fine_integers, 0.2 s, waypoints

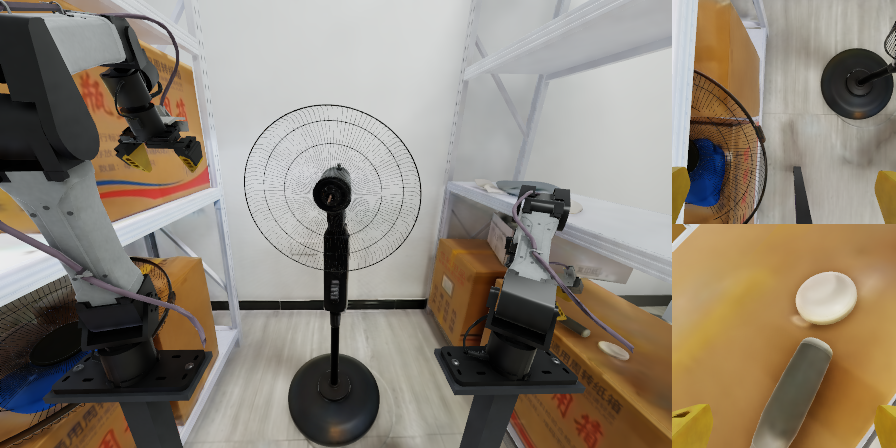R 285 -721 663, -48 -66 -58, -62 72 -31, 79. L 275 361 1066, 47 1 -88, 1 -100 0, 94. Camera -308 -4 1127, 95 -3 -32, -3 -100 2
28541,-72135,66267,6239,-22095,7257,7880,27514,36063,106587,-30428,-105,-7579,9400

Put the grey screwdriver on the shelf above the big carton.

28235,-72763,66434,5905,-21844,7458,7784,27515,36063,106590,-30427,-103,-7582,9400
